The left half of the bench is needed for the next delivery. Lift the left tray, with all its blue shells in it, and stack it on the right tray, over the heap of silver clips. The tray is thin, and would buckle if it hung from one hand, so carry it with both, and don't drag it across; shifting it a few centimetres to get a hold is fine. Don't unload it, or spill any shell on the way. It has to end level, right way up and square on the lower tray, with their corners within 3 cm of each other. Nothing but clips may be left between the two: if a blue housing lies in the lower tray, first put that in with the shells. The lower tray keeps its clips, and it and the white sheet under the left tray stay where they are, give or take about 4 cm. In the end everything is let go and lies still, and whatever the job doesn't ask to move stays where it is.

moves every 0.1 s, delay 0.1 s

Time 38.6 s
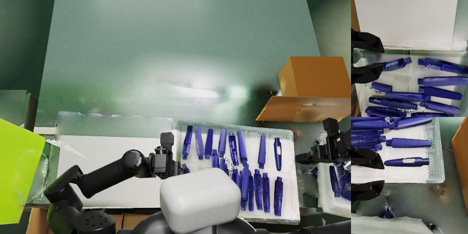C567 R636795321474597503596526489026e641685261 L508793305527596500596473497027e413734274

done
